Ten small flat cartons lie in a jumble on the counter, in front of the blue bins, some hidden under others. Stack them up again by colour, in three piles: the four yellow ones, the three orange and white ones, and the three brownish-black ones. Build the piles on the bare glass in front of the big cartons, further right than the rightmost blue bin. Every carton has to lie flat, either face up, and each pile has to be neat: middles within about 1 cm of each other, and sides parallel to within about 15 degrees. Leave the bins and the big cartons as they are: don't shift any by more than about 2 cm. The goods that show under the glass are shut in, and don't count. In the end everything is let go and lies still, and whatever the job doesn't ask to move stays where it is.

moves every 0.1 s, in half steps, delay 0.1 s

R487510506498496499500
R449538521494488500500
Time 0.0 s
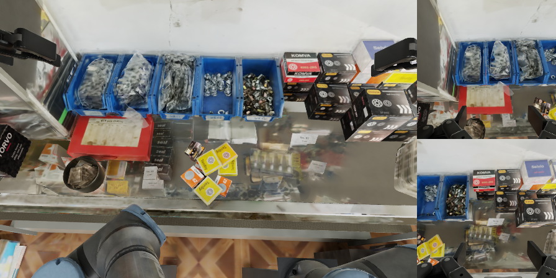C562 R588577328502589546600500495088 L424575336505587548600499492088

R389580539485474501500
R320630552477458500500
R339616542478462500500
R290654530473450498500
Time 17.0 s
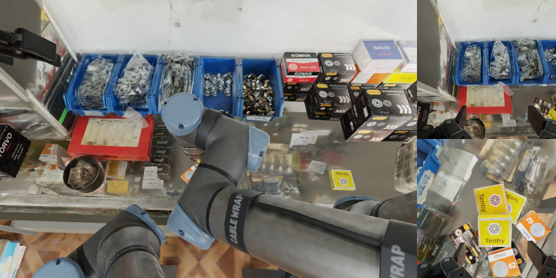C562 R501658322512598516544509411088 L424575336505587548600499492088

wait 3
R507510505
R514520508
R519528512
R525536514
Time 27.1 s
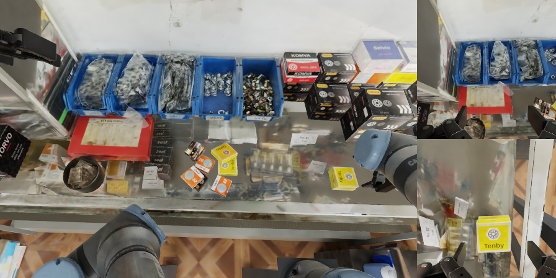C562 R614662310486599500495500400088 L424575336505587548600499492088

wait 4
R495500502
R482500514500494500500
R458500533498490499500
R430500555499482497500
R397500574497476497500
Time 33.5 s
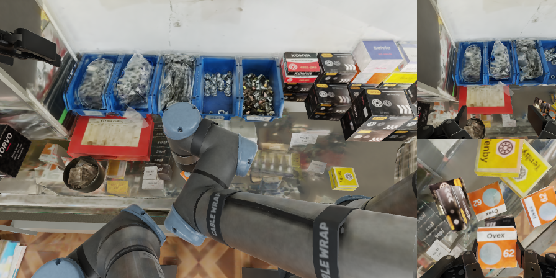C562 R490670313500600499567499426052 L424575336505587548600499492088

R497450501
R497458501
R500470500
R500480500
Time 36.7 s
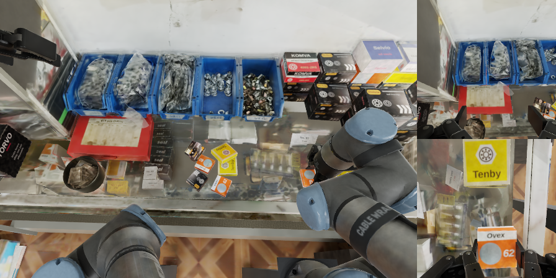C562 R581671308500600500497500400052 L424575336505587548600499492088

R506504496
R503502497
hold
hold
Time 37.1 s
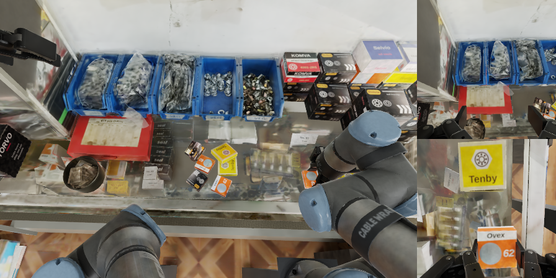C562 R582671307500600500496500400052 L424575336505587548600499492088

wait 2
R500512500
R500524500
R500536500
R500542500
R500534500
R500530500
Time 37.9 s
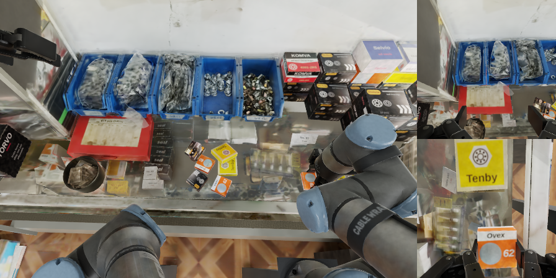C562 R582675307500600500496500400052 L424575336505587548600499492088

R500524500
R499518502500500500517
R499512502500500500517
R499508502500500500517
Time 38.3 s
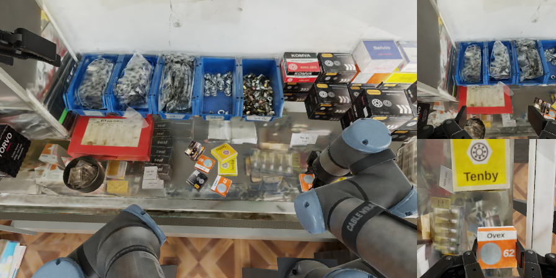C562 R582678307500600500496500400052 L424575336505587548600499492088

R500504500500500500517
R500502500500500500512
hold
R498488499
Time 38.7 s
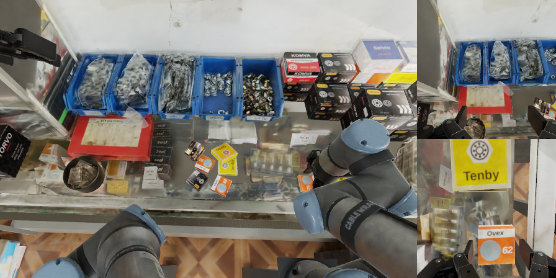C562 R582679307500600500496500400069 L424575336505587548600499492088

R498476499
R500464500
R499464502
R499460502500500500519
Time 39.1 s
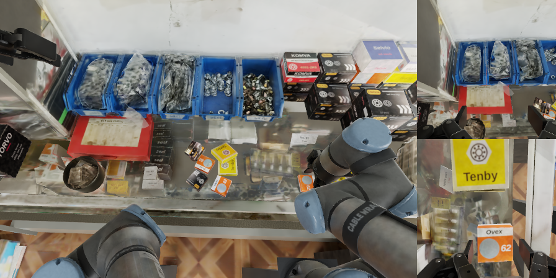C562 R582677307500600500496500400069 L424575336505587548600499492088

R499456502500500500519
R499452502500500500519
R499450502500500500519
R499454502500500500505
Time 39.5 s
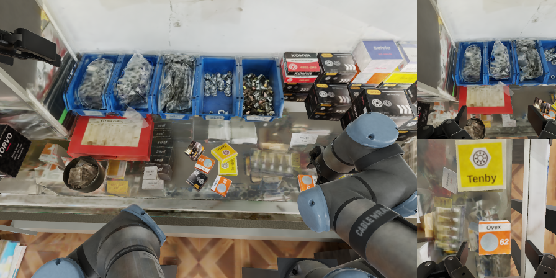C562 R582672307500600500496500400085 L424575336505587548600499492088

R499466502
R499476502
R500486500
R500492500
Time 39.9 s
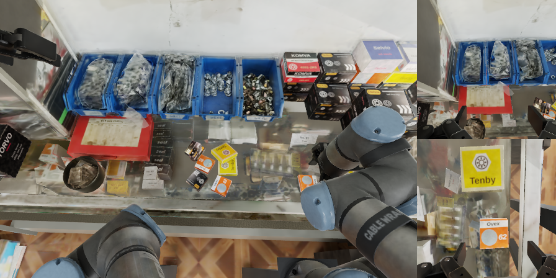C562 R582668307500600500496500400087 L424575336505587548600499492088

R500494500
R499496502
hold
hold
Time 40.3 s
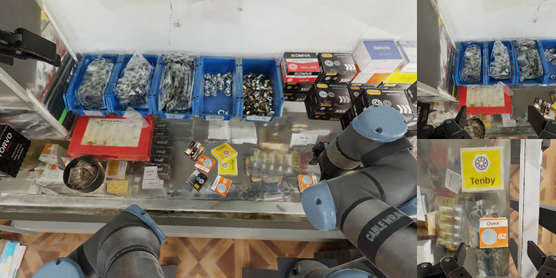C562 R582667307500600500496500400087 L424575336505587548600499492088

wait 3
R498500499
R494500504500494500500
R488498510500484500500
R478494517499472502500
R469492525499460502500
R458490531500450504500
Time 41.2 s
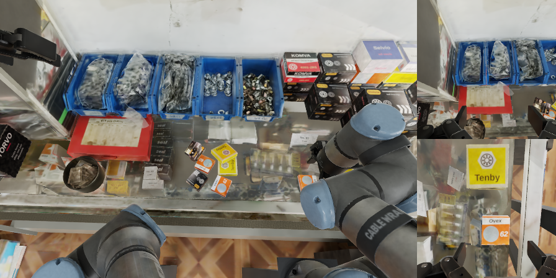C562 R581666308500600500501500400087 L424575336505587548600499492088

R448488536500440504500
R439488541500430506500
R429486546500420506500
R421486549502412507500
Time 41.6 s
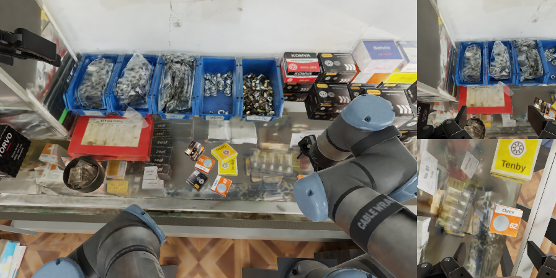C562 R575665313498600499525500403087 L424575336505587548600499492088

R414486551501406509500
R407486553501402509500
R401486552503398510500
R395486550503394510500
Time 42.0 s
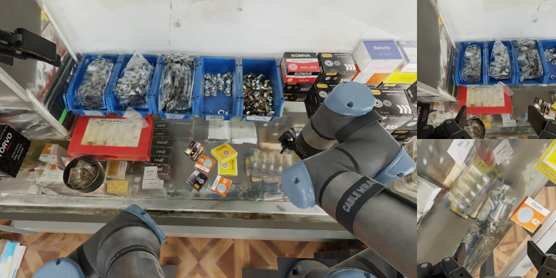C562 R565663319495600498559502420087 L424575336505587548600499492088

R392488549505392510500
R389488546505390510500
R388490543504390512500
R386492540504392512500
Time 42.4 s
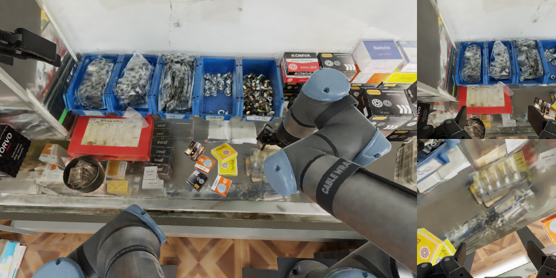C562 R552662325492600497588506453087 L424575336505587548600499492088

R386494536504394512500
R390494531506398513500
R394496526507404511500
R398496521507410511500
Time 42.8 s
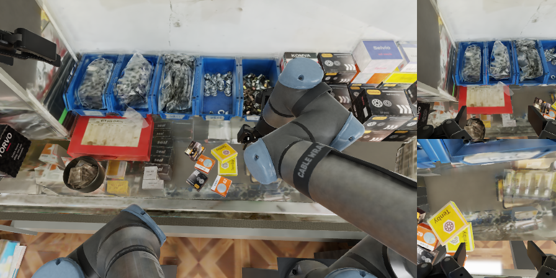C562 R539661329489599494599511496087 L424575336505587548600499492088

R405498520507416511500
R413498516505424510500
R422500513505432510500
R434500509503444508500
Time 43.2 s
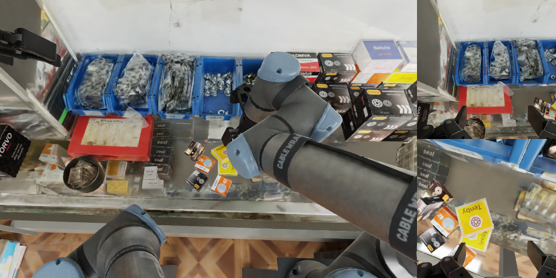C562 R527660332487599492594515532087 L424575336505587548600499492088

R448500506502456505500
R462500505502468505500
R478502502501480503500
R487502501501488503500
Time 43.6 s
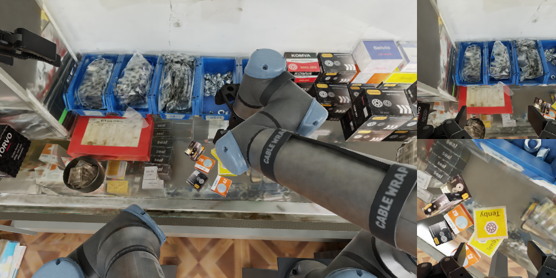C562 R520660333485599491585517550087 L424575336505587548600499492088

R494502500500494500500
hold
hold
hold
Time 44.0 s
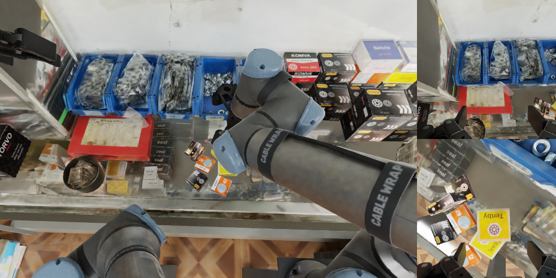C562 R519660333485598490583518553087 L424575336505587548600499492088

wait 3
R500512500
R496524499
R494534498
R493542495
R493546495
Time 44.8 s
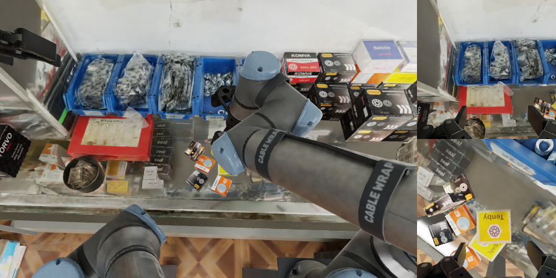C562 R519662333486598490583517553087 L424575336505587548600499492088

R493546495
R493548495
R493548495
R493548495
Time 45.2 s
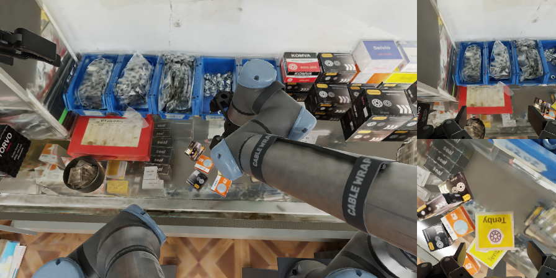C562 R518668332486598490583517553087 L424575336505587548600499492088

R494548493
R496536494
R498530495
R497522497
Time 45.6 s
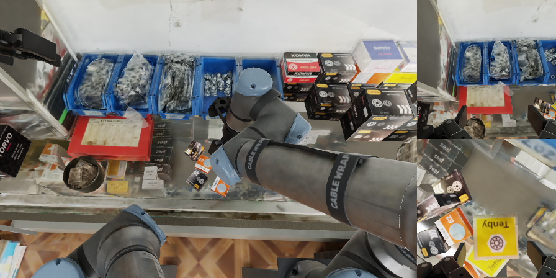C562 R517673332486598490583517553087 L424575336505587548600499492088

R499514497499500502460
R499508497499500502460
R501502498499500502460
hold
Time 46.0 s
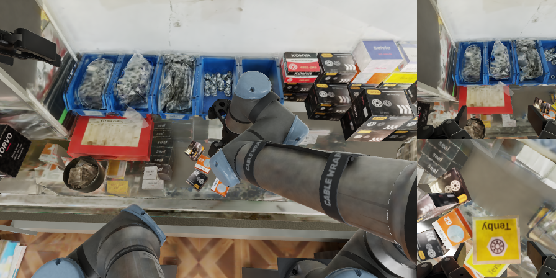C562 R517675332485598490583518553080 L424575336505587548600499492088

R502496501500500500460
R503496499500500500460
R501484498500500500460
R500472500500500500460
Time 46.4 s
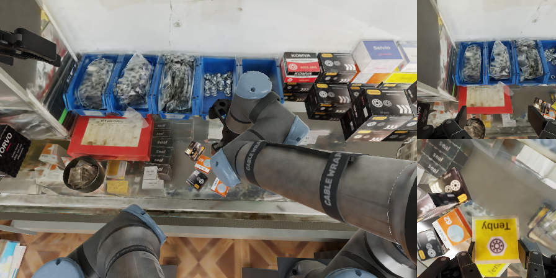C562 R517675331485598490583518553061 L424575336505587548600499492088

R500460500500500500460
R499454502
R499450502
R499448502
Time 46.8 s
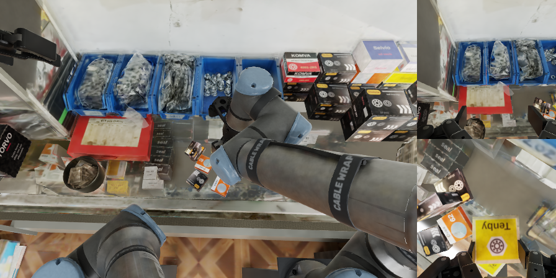C562 R517671331485598490583518553060 L424575336505587548600499492088

R500450500
R500462500
R500474500
R500484500
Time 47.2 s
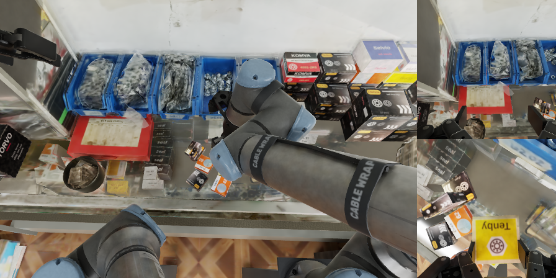C562 R517666331486598490583518553060 L424575336505587548600499492088

R499492502
R499496502
hold
hold
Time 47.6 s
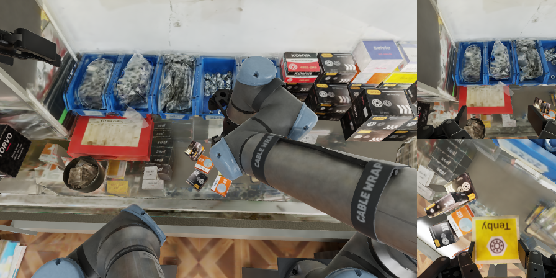C562 R517664331485598490583518553060 L424575336505587548600499492088

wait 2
R514500503502502501490
R554498510506510502490
R613492517510520502490
R685486521518532503490
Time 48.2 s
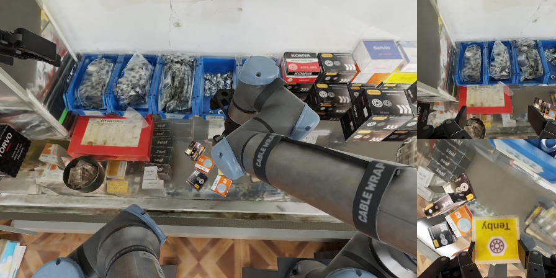C562 R519664332485598491583518552060 L424575336505587548600499492088

R749482513523542500490
R711486507520536499490
R747486486524544498490
R770488459527550495490
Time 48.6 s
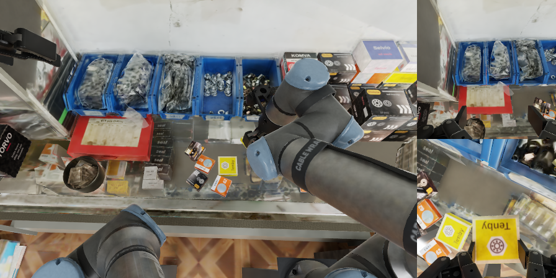C562 R543662335483599501590515541060 L424575336505587548600499492088

R721490459521540495490
R742494431524546492490
R748496404525550490490
R695500415521540491490
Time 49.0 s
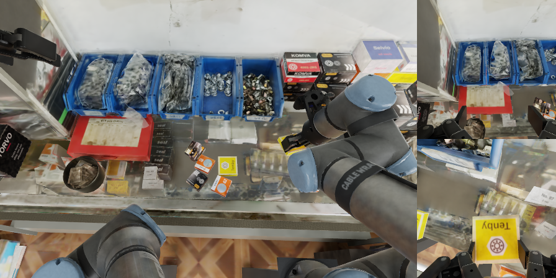C562 R572661330487598514596510525060 L424575336505587548600499492088

R695502396519542488490
R677504387518542487490
R661506386515540489490
R627506402512532490490
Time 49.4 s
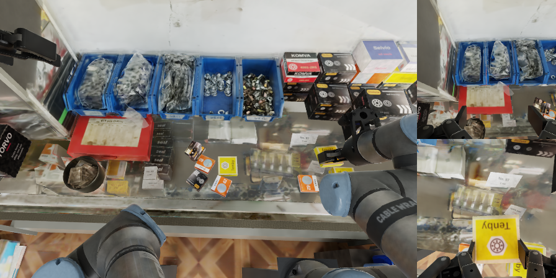C562 R597660319495597525600504507060 L424575336505587548600499492088

R584506429509522493490
R549504456506512496490
R524504475503506497490
R511502487
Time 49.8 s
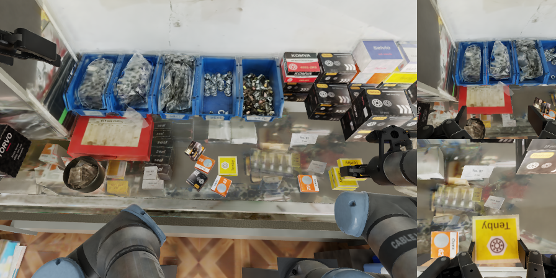C562 R609661309501596529600500497060 L424575336505587548600499492088

R505502493
R503502497
hold
hold
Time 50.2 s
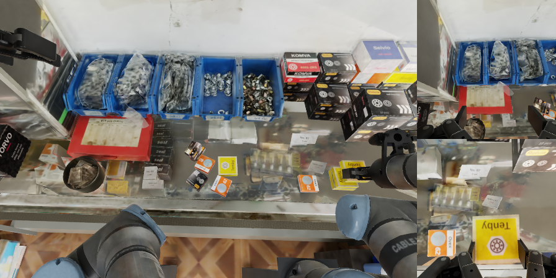C562 R610661308501595530600500496060 L424575336505587548600499492088

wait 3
R498512499
R498524499
R498534499
R500542500
R500534500
R500528500
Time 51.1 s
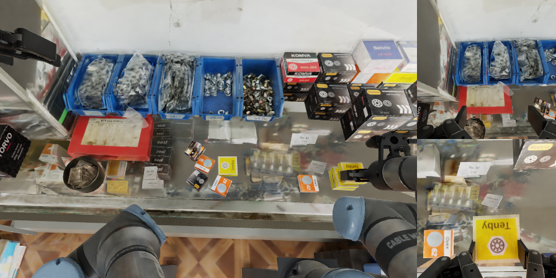C562 R610665308501595530600500496060 L424575336505587548600499492088

R500524500
R500516500500500500521
R500512500500500500521
R500508500500500500521
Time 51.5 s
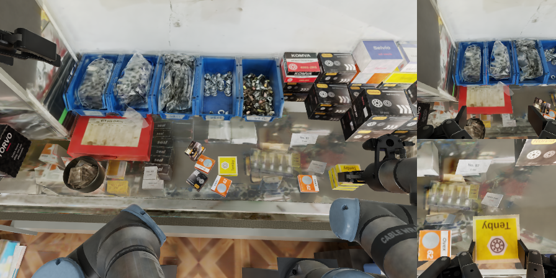C562 R610668308501595530600500496060 L424575336505587548600499492088

R500504500500500500521
R500502500500500500514
hold
R500488500
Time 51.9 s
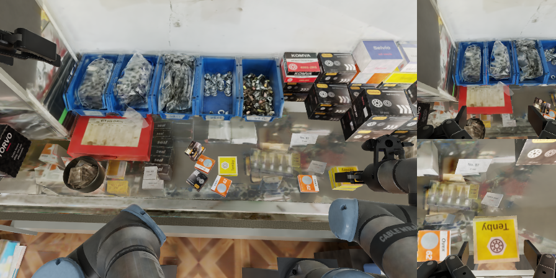C562 R610669308501595530600500496080 L424575336505587548600499492088

R500476500
R500464500
R499464502
R499460502500500500508
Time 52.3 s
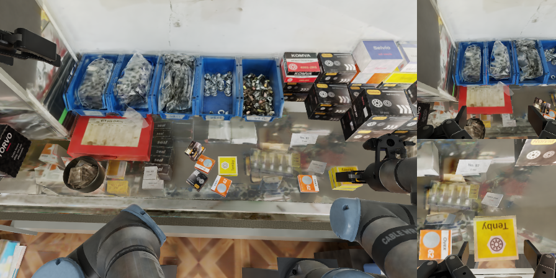C562 R610667308501596529600500496080 L424575336505587548600499492088

R499458502500500500508
R499454502500500500508
R499450502500500500507
R499454502
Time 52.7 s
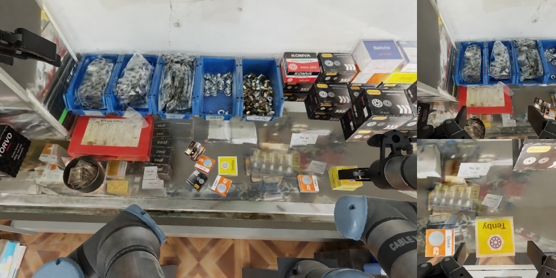C562 R610662308501596529600500496088 L424575336505587548600499492088

R499464502
R500476500
R500486500
R500492500
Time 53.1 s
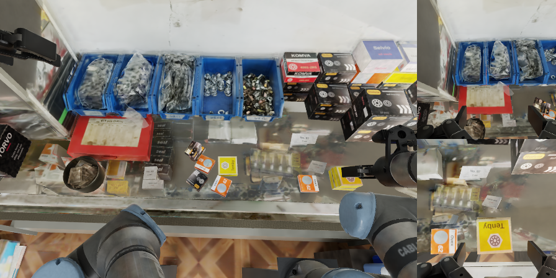C562 R610658308501596529600500496088 L424575336505587548600499492088

R499494502
R499496502
hold
hold
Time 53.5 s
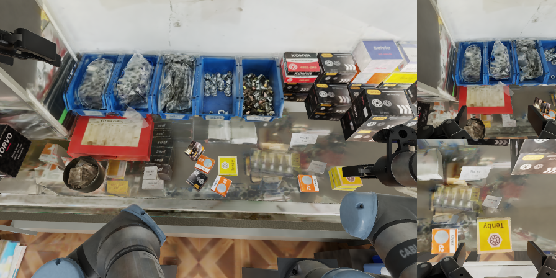C562 R610657308501596529600500496088 L424575336505587548600499492088

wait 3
R497500501
R491500507499502502500
R478500517498504506500
R463500531497508507500
R445502543494510511500
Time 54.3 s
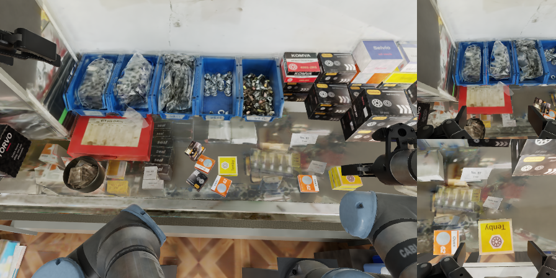C562 R609657309501596529600500495088 L424575336505587548600499492088

R426502553493514512500
R406502561491516514500
R389502567488518515500
R369504570486520514500
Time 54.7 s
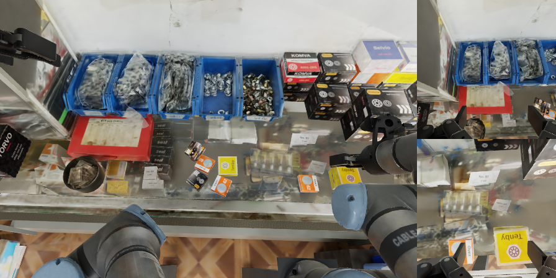C562 R601657315498596527599505490088 L424575336505587548600499492088

R352504570484522513500
R335506568482526513500
R319508560482528513500
R307510553481528512500
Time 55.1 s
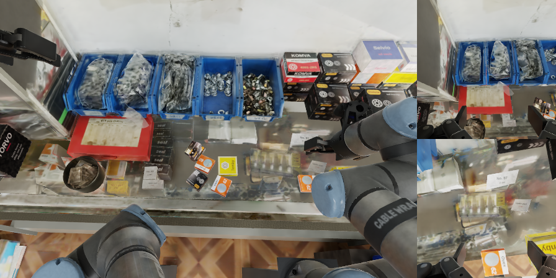C562 R584657324494598521598510480088 L424575336505587548600499492088

R295512540479530509500
R286512528480530507500
R279514513480530503500
R279516498480530501500
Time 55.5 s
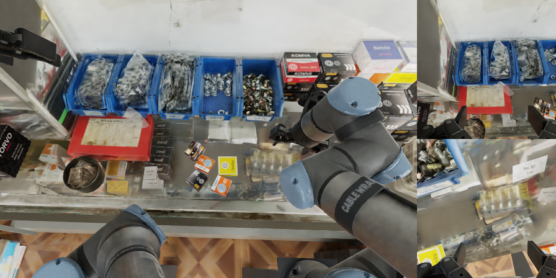C562 R560658330492599514594512467088 L424575336505587548600499492088

R280516483481530499500
R284518467482530497500
R290518455485528494500
R301520444488528493500
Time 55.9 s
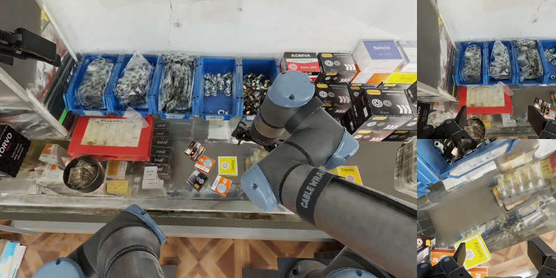C562 R533660329493600507589509455088 L424575336505587548600499492088

R315520436488526493500
R331520432490524492500
R351518431492522493500
R372516432494520493500
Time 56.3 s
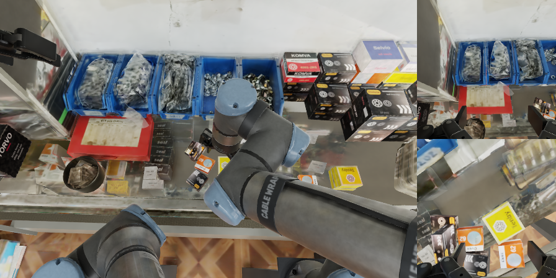C562 R510662322496600502584504445088 L424575336505587548600499492088

R393514438496516494500
R415512449496512494500
R439510462498508495500
R462506475499506497500
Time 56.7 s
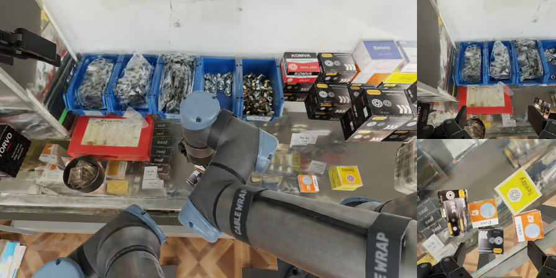C562 R497664314499600500579501439088 L424575336505587548600499492088

R480504486
R490502492
R495502496
hold
